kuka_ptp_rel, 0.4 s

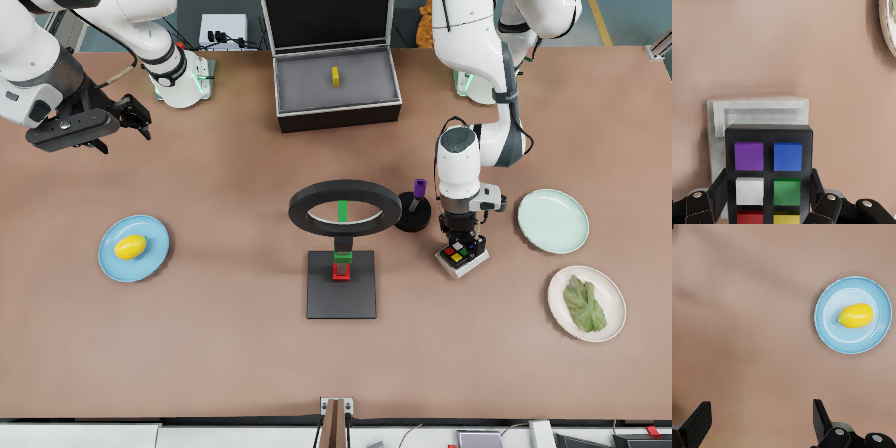R joints 12 -18 2 -125 2 106 -7, 440 -416 365, -1 0 -100, 35 -94 -1, 85. L joints -80 45 51 -129 -23 172 -139, 595 352 59, 46 26 -85, 72 44 53, 67. Camera 820 19 943, -33 -1 -94, 0 100 -1

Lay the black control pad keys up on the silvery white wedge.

R: GRIP(84.6)
L: PTP_REL {A1 0.10, A2 -0.10, A3 0.00, A4 -0.04, A5 -0.15, A6 -0.07, A7 0.25}
L: GRIP(26.5)
